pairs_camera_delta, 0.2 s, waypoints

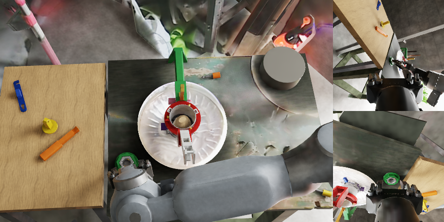R -92 133 968, -17 -9 98, -95 27 -14, 53. L -206 250 855, 46 -57 68, 38 -56 -73, 67. Camera 959, 0 -44 -90

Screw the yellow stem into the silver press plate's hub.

R: position x=+9 y=+2 z=-28 rotation rx=+0.0 ry=-3.8 rz=+3.7 grip=+6 | L: position x=-9 y=-5 z=-10 rotation rx=+1.1 ry=-6.5 rz=+7.1 grip=-8
